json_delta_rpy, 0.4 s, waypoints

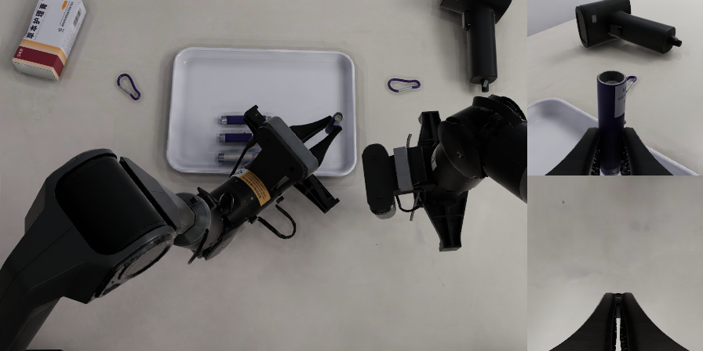R 238 -199 75, 1 -1 -100, 100 7 1, 3. L 335 -83 58, 66 -72 -20, -75 -65 -13, 11. Camera -6 11 856, 33 -1 -94, 1 -100 1

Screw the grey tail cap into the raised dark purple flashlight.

{"right": {"position": {"x": 45.6, "y": 59.4, "z": 56.4}, "rotation": {"roll": 6.5, "pitch": 0.2, "yaw": -48.7}, "grip": 0.00}, "left": {"position": {"x": 0.1, "y": -0.2, "z": 0.1}, "rotation": {"roll": 0.0, "pitch": 0.0, "yaw": -0.1}, "grip": 0.00}}
